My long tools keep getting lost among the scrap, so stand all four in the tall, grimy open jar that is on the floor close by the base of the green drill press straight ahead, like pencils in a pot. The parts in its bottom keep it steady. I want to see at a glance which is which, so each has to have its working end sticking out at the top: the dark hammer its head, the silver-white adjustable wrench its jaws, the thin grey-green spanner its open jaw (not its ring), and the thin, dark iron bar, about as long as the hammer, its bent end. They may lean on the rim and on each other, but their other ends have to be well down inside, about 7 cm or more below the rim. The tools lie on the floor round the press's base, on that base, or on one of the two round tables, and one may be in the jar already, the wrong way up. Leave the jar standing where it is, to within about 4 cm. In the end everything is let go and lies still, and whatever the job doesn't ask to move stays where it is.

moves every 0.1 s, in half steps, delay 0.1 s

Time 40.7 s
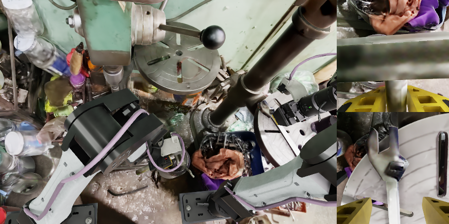C564 R617632315498599515589494545053 L533686288566575499524478405020

L618386536529524441490
L616388536529524443490
L614386538529524443490
L602384535527522443490
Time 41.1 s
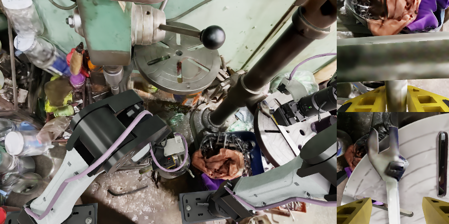C564 R617632315498599515589494545053 L537687288568574498521478405020

L592386534527520445490
L588390534527518447490
L588390534527518447490
L614386536529522443490
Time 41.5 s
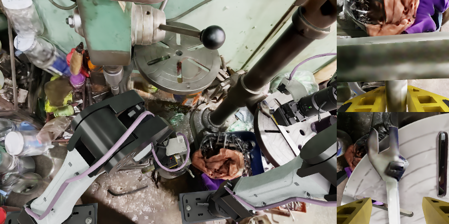C564 R617632315498599515589494545053 L539686288569572497519478404020

L607392533529520445490
L615396530529522447490
L593414523524518453490
L587426518520518457490
